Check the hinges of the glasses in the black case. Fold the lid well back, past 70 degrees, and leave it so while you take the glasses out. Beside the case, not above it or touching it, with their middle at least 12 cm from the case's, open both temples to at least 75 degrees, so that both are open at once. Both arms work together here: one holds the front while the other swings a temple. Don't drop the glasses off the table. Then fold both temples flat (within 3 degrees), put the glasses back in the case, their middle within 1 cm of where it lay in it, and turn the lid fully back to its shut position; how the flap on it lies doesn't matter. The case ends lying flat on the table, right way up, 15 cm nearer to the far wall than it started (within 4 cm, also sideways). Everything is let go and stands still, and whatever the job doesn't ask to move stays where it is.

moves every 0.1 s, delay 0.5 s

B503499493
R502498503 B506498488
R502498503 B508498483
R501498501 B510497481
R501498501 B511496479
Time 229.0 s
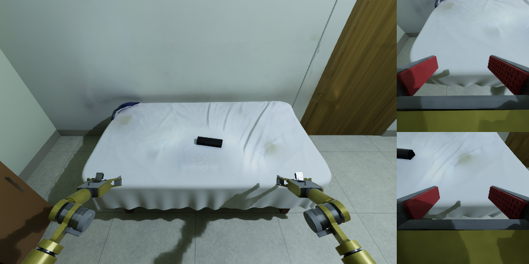C543 R606695382503565576600499497085e608642238 L393696383498565576600503500084e389642241 E500543

R501499502 B511496479
B511496479
B511496479
B511496479
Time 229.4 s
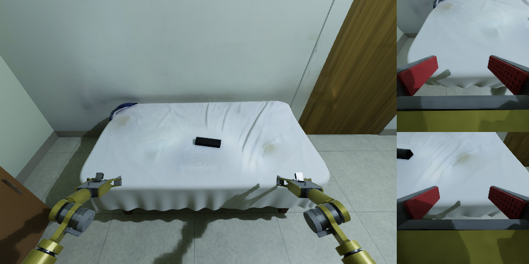C543 R607695382503565576600499496085e608642238 L393696384499565576600503499084e389642241 E500543

B511496478
B511496478
B511496478
B511496478
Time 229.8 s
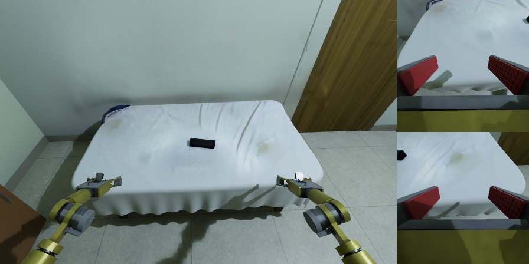C543 R608695387503565576600499497085e609642243 L394696388498565576600503500084e390642245 E500543

B511497478
B510497479
B510497479
B511496479
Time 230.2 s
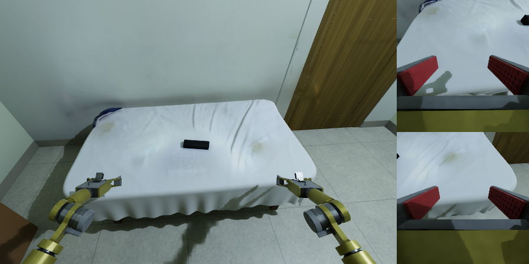C543 R607697382503565576600499497085e608644238 L393698383498565576600503500084e389644240 E500543

B511496479
B511496478
B511496478
B511496478
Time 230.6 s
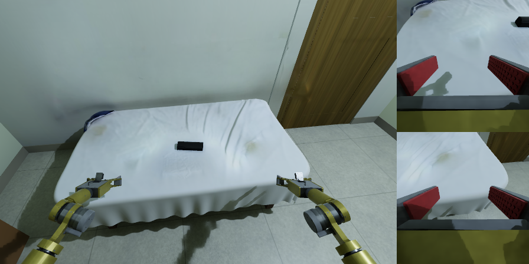C543 R607699382503565576600499497085e609646239 L393700383498565576600503500084e390646240 E500543

B511496478
B511496478
B511497479
B511497479
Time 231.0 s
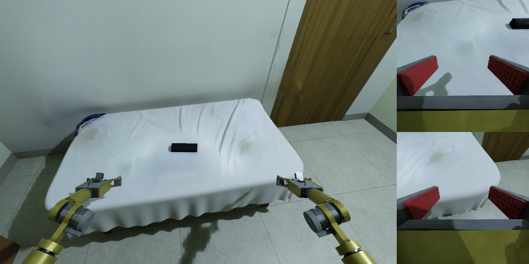C543 R607700381502565576600499497085e609647237 L393701381498565576600503500084e390647238 E500543

B511497479
B511496479
B511496478
B511496478
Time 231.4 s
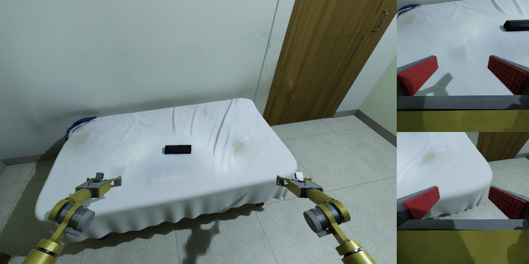C543 R608698383503565576600499497085e610645239 L394699383498565576600503500084e390645240 E500543

B511496478
B511497478
B511497479
B511497479
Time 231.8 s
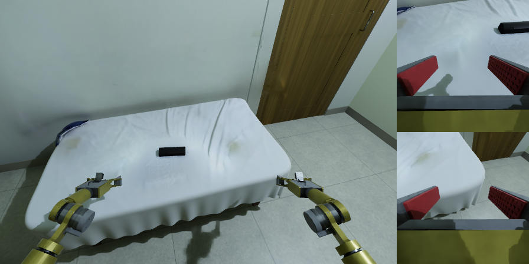C543 R610698381503565576600499497085e612645237 L397699382498565576600503500084e393645239 E500543

B511496479
B511496479
B511496478
B511497478
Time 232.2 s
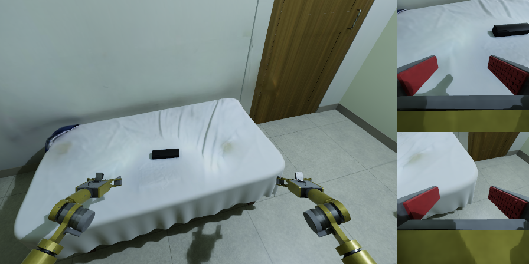C543 R607697381503565576600499496085e608644238 L393699385499565576600503499084e388644242 E500543

B511497478
B511497478
B511496479
B511496479
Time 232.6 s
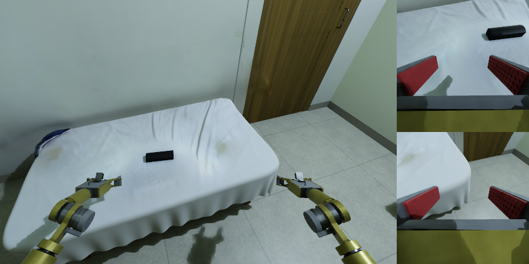C544 R608699379503565576600499496085e609646235 L394701382499565576600503499084e389646239 E500543

B511496479
B511497478
B511497478
B511497478
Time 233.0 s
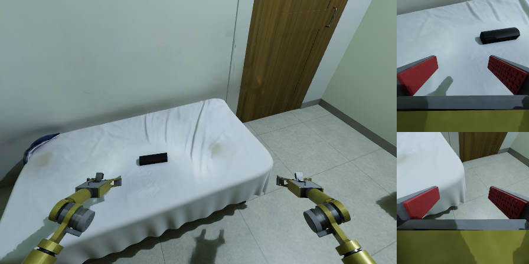C543 R603697385503565576600499496085e604645241 L389699387499565576600503499084e384645244 E500543

B511497479
B511497479
B511497479
B511497478
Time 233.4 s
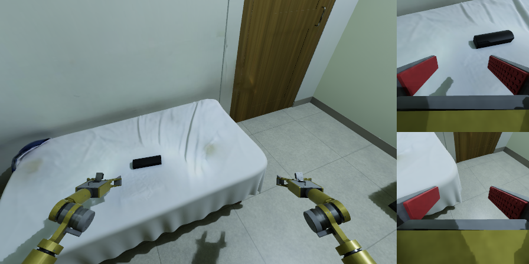C543 R605697384501565576600499499085e610644240 L392698381497565576600503502084e390644238 E500543

B511496478
B511496478
B511496478
B511497479
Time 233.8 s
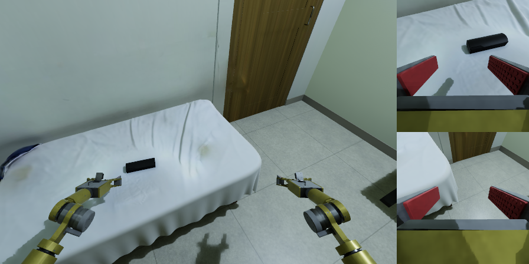C543 R606697381502565576600499498085e608644237 L392698381498565576600503500084e389644238 E500543

B512497479
B512497479
B512497479
B511497478
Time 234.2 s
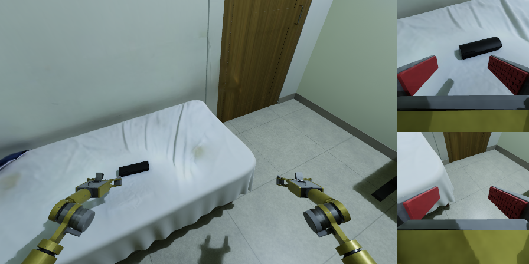C543 R608699381503565576600499497085e609646237 L394700383498565576600503500084e390646240 E500543

B511497478
B511497478
B511497478
B511497479
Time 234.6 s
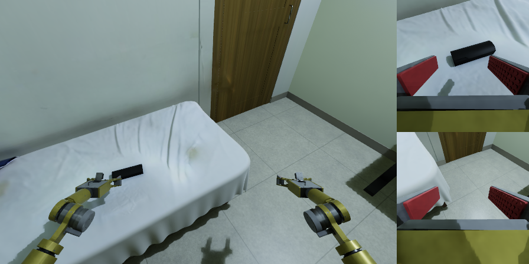C542 R608695379502565576600499497085e611642235 L395696379498565576600503500084e391642236 E500543

B511497479
B511497479
B511497479
B511497478
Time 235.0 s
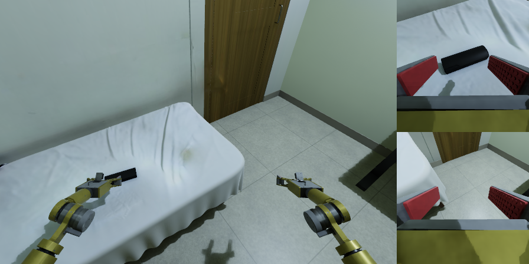C543 R611698380502565576600499498085e614645237 L398700380498565576600503500084e395645237 E500543

B511497478
B511497478
B512497478
B512497479
